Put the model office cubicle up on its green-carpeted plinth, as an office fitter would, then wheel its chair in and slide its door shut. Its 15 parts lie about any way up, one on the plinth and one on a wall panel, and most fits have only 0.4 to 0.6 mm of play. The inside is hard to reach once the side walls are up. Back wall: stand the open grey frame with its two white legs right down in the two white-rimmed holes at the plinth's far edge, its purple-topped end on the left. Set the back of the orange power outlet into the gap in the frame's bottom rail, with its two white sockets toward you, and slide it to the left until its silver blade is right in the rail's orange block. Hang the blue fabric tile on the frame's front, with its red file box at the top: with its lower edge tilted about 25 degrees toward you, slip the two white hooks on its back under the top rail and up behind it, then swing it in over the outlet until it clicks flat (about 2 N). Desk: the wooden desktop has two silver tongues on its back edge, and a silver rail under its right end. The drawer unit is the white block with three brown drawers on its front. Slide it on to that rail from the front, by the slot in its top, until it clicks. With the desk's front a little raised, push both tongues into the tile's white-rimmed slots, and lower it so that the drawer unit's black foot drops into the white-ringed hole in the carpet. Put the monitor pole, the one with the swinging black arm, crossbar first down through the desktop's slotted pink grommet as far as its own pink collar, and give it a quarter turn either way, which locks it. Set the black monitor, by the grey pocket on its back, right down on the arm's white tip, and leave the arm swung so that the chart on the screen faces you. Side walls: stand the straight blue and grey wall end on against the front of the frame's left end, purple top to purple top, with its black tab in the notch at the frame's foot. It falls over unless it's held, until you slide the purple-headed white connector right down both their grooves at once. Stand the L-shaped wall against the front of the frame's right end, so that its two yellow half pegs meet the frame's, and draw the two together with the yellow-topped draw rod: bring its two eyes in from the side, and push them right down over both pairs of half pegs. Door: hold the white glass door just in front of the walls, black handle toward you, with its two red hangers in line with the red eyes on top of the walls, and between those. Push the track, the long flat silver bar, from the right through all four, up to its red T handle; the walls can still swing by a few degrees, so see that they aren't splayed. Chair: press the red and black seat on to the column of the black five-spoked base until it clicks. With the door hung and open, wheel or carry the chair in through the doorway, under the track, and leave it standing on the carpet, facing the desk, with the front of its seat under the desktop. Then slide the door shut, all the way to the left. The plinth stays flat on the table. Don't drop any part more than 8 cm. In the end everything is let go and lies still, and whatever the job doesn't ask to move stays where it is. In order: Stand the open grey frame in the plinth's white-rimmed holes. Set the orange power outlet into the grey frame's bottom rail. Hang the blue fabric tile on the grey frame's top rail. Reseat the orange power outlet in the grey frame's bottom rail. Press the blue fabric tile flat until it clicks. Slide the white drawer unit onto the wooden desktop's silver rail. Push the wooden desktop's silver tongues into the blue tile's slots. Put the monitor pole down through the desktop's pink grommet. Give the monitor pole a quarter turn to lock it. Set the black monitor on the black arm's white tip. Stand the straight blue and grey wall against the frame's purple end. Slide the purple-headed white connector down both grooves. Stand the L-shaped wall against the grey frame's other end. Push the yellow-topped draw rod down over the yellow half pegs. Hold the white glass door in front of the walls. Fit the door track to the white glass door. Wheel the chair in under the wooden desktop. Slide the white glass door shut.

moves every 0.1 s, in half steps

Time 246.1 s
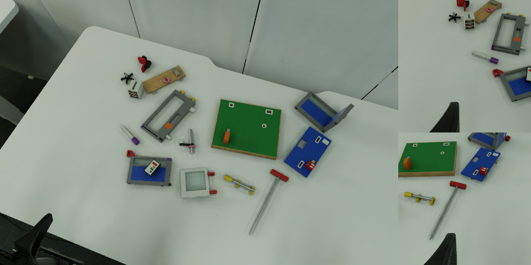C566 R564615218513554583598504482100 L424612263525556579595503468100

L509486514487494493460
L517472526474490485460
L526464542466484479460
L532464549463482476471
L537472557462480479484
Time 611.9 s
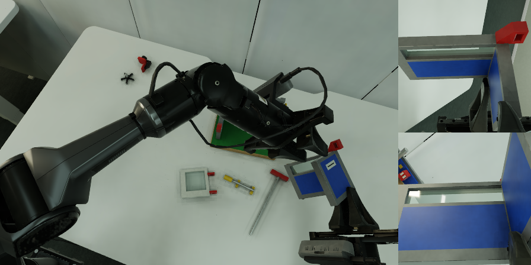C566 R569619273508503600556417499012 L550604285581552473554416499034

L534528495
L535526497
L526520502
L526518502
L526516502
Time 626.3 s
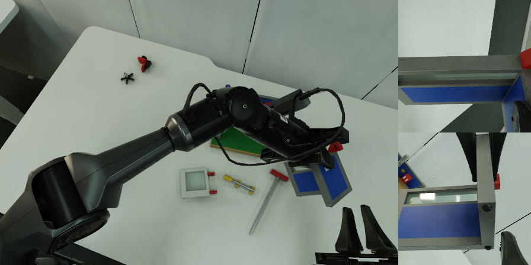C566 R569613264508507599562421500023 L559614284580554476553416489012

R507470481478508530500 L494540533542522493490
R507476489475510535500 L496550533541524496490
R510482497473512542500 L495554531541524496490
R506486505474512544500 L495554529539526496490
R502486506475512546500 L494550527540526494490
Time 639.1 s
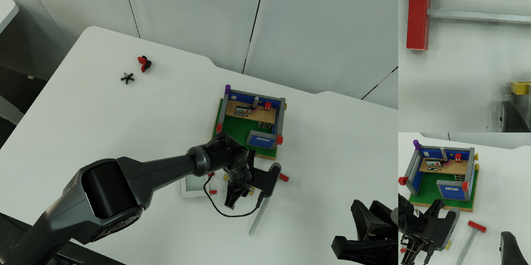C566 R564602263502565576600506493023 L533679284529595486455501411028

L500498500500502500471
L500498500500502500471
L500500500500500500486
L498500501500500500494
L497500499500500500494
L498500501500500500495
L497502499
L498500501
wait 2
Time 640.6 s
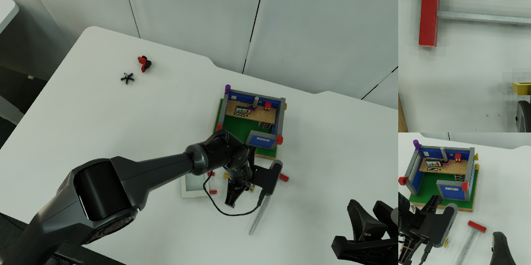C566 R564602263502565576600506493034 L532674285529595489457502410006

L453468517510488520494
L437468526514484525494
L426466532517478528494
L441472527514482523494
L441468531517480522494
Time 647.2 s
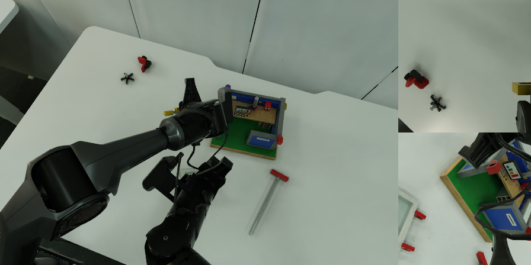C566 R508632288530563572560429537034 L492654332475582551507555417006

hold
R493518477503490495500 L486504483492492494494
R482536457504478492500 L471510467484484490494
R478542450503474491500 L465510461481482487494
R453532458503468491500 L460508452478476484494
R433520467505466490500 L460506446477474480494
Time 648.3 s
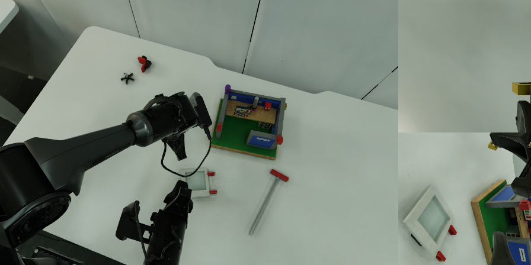C566 R491639277512555583537420547034 L479656317477594524535531412006

R417508476505466488500 L479500446481474481494
R422508479505470488500 L479500448484476482494
R420508473505468488500 L483498447484474482494
R418508472504468486500 L482498445483472480494
R424508472503470489500 L486498448484474482494
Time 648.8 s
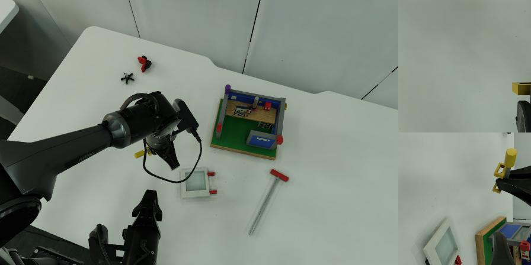C566 R473640273497551586519416550034 L473656306484598507553515417006

R426512465505468488500 L487496447484474482494
R426516458505466488500 L487496445483472480494
R432516459505468488500 L490494449484474482494
R456510472501478491500 L490494442483468480494
R477506486500488494500 L490492436481466481494
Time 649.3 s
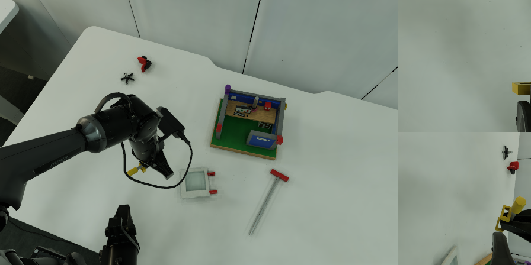C566 R461642266485549586505414550034 L470655297492600494566501425006

R492504496 L493494452486472483494
R496504499 L496492455487474485494
R497504499 L497492459489474485494
R497504499 L497492457489474485494
R497504499 L500494468492480488494
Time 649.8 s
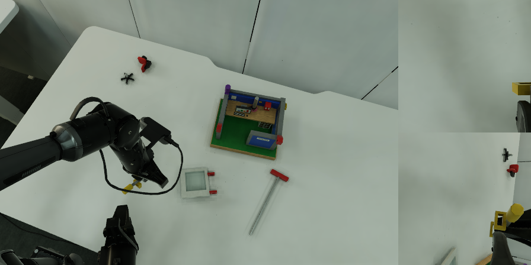C566 R461642266484549586503413550034 L468654287503599483578487439006

L502496474493482490494
L502496479493484492494
L502496479495484491494
L502494479495484491494
L502494479495486491494
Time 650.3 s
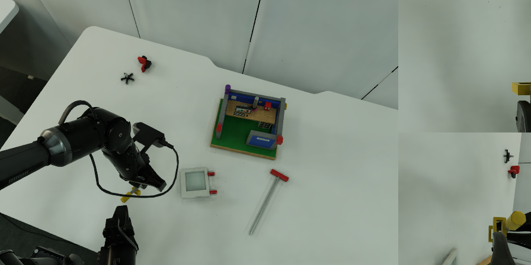C566 R460642266484549585502414550034 L467653282509597479583481448006

L502496480495486491494
L500496481496486493494
L502498487498490494494
L502498493499492496494
L503498497501494496494
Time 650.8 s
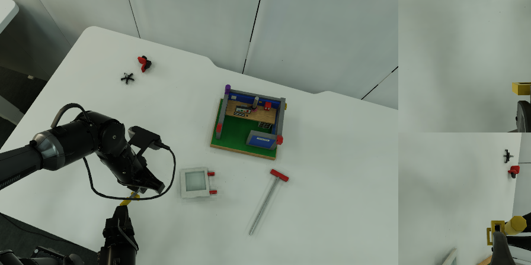C566 R460642266484549585502414550034 L467652280513596477585477453006

hold
hold
hold
hold
hold
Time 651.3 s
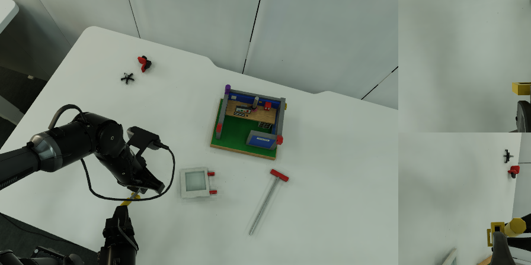C566 R460642266484549585502414550034 L467652280514596477586476454006

hold
hold
hold
R499504509503502501500
R497510516506504500500
R499508515506504500500
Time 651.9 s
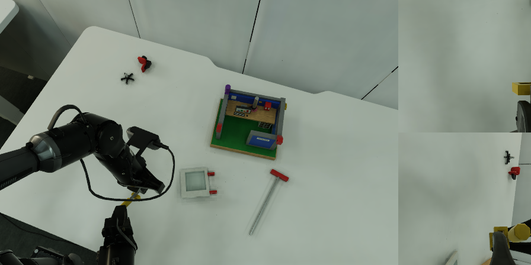C566 R459644266483549586501413550034 L467652280515596477586476455006

R501506516
R504502520
R503502522
R503504522
R503504522
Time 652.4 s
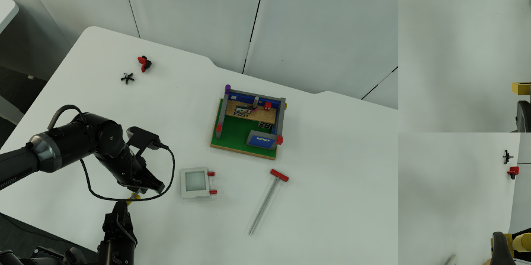C566 R459645269484548587501412548034 L467652280515596477586476455006

R500504521
R500502515
R499502511
R500500506
R499498504
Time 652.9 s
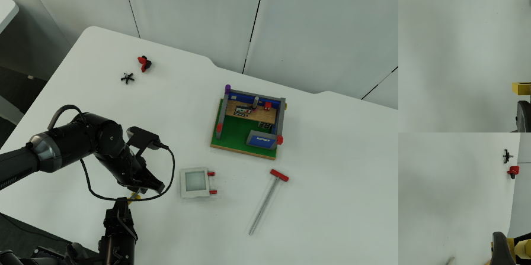C566 R459646271485547587502412548034 L467652280515596477586476455006

R501498504
R501498504
R501498504
hold
hold
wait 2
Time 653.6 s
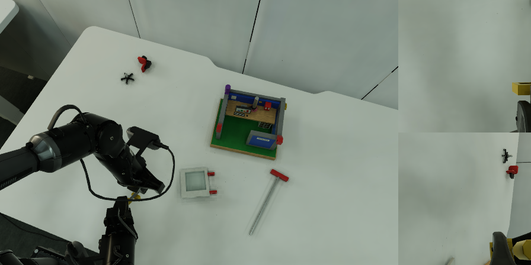C566 R459646271485547587502412548034 L467652280515596477586476455006

R500500500500500500465
R500500500500500500465
R500500500500500500481
R500500500500500500488
R500500500500500500488
R500500500500500500488
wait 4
L500502500500500500514
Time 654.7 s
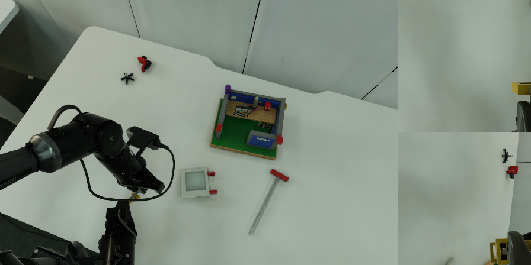C566 R459646271485547587502412548012 L467652280515596477586476455008

L500502500500500500511
L500500500500500500507
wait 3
L497486503
L494470508
L495458512
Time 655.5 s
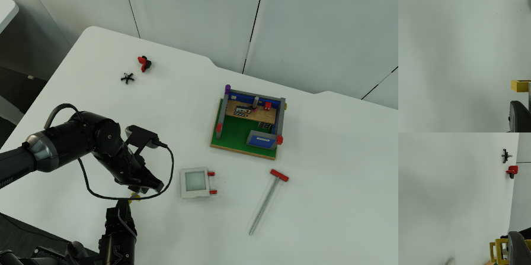C566 R459646271485547587502412548012 L467650280516596478586476455017

L495450512502500499500
L496452514508498498500
L497456516511496494500
L502450520520492490500
L506442525527490485500
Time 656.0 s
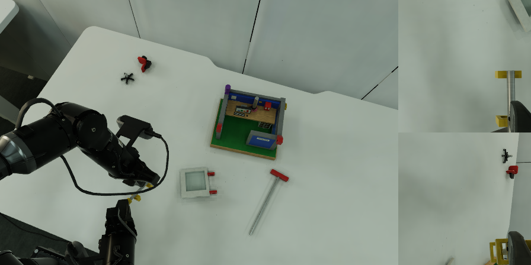C566 R459646271485547587502412548012 L467641283521597485586474457017

L509432529533488479500
L509428529535486476500
L507424527536484474500
L506420525535482472500
L505416522535482470500
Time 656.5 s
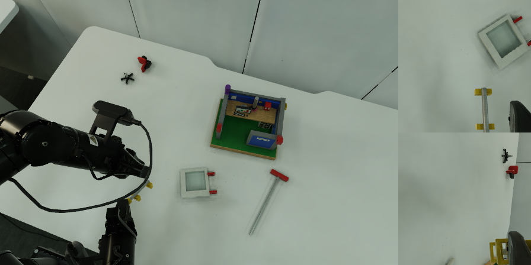C566 R459646271485547587502412548012 L468625287538592512586470458017

L502412520537482470500
R520496523497508505490 L500422515531484473500
R538490547494516508490 L497432511526486477500
R552486563492522513490 L497438509522488478500
R541484550493518511490 L498456507516492484500
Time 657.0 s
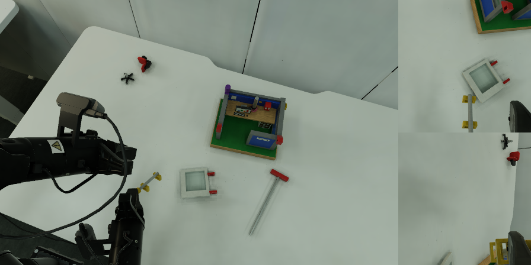C566 R465646279490549587510414550012 L468611289551579533584463460017

R540480548493518513490 L497454505516492484500
R545478549493518513490 L495450504518490484500
R551476555492520515490 L493442504523488480500
R541480544493516513490 L495454506518492484500
R545478542495516512490 L493454504518492484500
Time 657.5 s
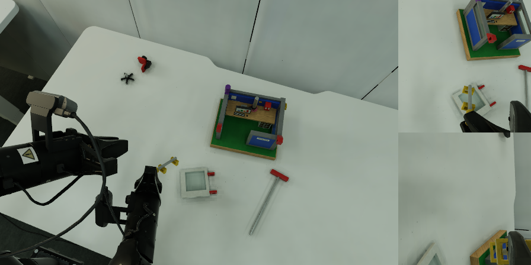C566 R474643289498552586524417551012 L466602289557568545582458461017

R550478545495518512490 L491448499520494483500
R556476551494520514490 L489440497521492481500
R544478539495516512490 L492452501516492484500
R548478539496516514490 L497472503510494491500
R553476540497516516490 L499488504505498496500
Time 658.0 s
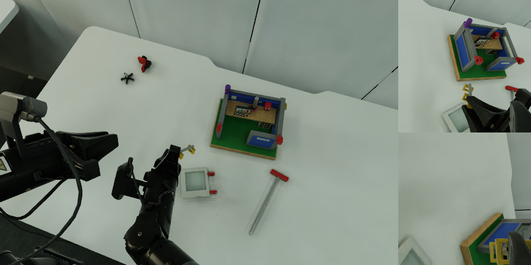C566 R485640299505554584537421549012 L465594288561558554579453460017

R557472547497518518490 L499494504
R545476536498516513490 L499494504
R549476535498516513490 L499494503
R553474536499516515490 L499494503
R561470541499518517490 L501494502
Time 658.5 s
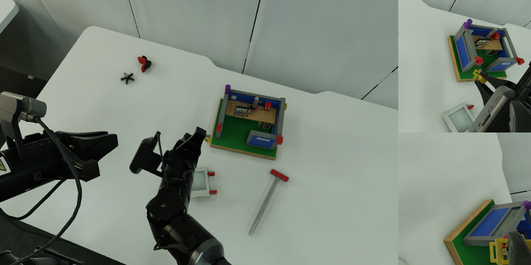C566 R496637307511556582551426544012 L465594288561558554579454459017

R548474533498514513490 L501496502
R550474530498514513490
R555474533499514515490
R562470537499518517490
R547474529500514515490
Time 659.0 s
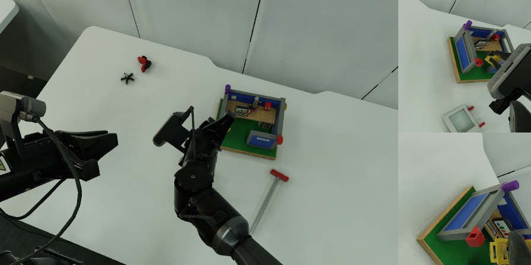C566 R509633315517558579563432537012 L465593288561557554579454459017

R550472530500514515490
R555472533501514516490
R562470537500516519490
R549474529500512515490
R551472528500514515490
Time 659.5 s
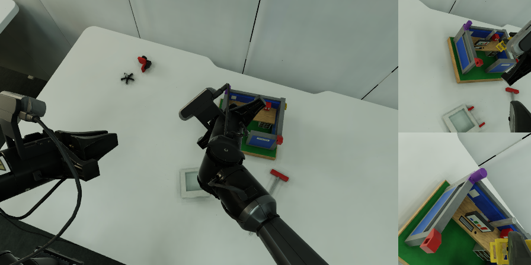C566 R522630322522560577574438528012 L465593288561557554579454459017

R553470529501514516490
R561468535502516520490
R548476527502512514490
R552482525503512516490
R557486526502512518490
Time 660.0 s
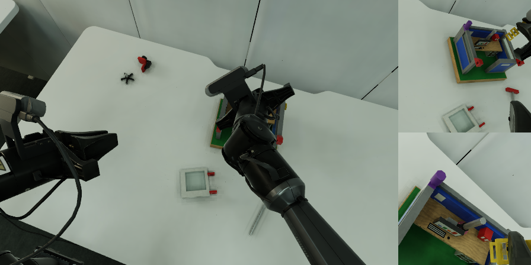C566 R534625328524562575583447517012 L465593288561557554579454459017

R564484530503514522490
R550488524501510516490
R551498522502512518490
R555508522500512521490
R563512526500514525490
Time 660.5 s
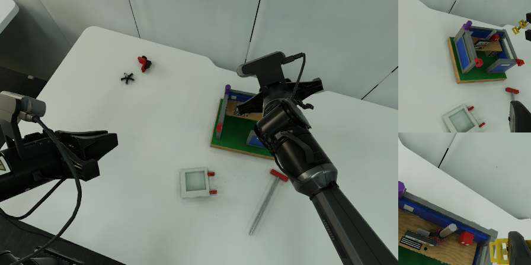C566 R547625333524565572591459506012 L465593288561557554579454459017

R571520526500516527490
R573526525500518527490
R564526522500516527490
R555538520500516527490
R550548520498516528490
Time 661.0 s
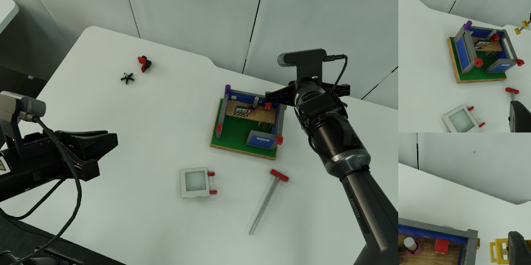C566 R563632337523570567597476492012 L465593288561557554579454459017

R543550518498514526490
R540558515496514527490
R536556514496512527490
R527548512499510523490
R516542512500510519490
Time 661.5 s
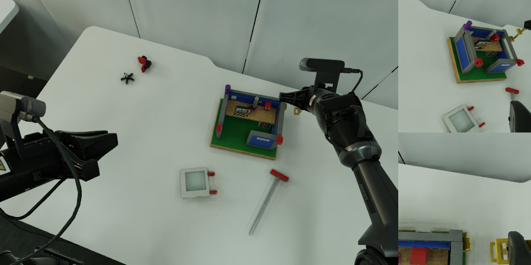C566 R572645338519577561598492480012 L465593288561557554579454459017

R506534513501508516490
R500524513500506515490
R487514512502504512490
R481504512504502507490
R478500509
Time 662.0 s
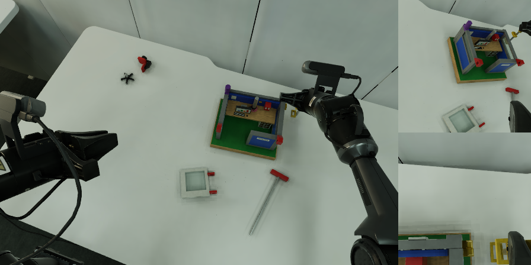C566 R573650339517579559597498475012 L465593288561557554579454459017

R476500510
R472500511
R468498512503498501490
R469498510
R477496507
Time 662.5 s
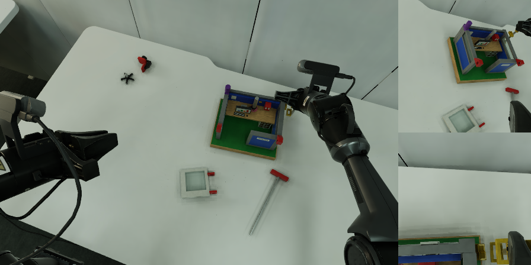C566 R570651341516578560596500474012 L465593288561557554579454459017

R484498503
R488498502
R488496502
R488496502
R488496502
R490498501
R492498501
